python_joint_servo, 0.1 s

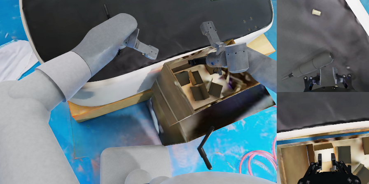R joints 66 48 -82 -94 110 44 -47, 527 -205 855, 47 4 -88, 24 -97 8, 21. L joints -72 27 87 -70 13 28 -54, 598 130 850, 46 -5 -89, -85 28 -45, 28. Camera 154 193 1486, 33 -19 -92, -8 -98 17
right.servo_j([1.152, 0.835, -1.428, -1.636, 1.920, 0.761, -0.814])
right.gripper.move(0.021)
left.servo_j([-1.258, 0.480, 1.521, -1.226, 0.226, 0.488, -0.936])
left.gripper.move(0.028)

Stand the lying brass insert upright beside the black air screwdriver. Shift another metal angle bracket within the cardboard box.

right.servo_j([1.119, 0.881, -1.423, -1.654, 1.969, 0.701, -0.883])
right.gripper.move(0.020)
left.servo_j([-1.209, 0.488, 1.458, -1.238, 0.167, 0.527, -0.877])
left.gripper.move(0.029)
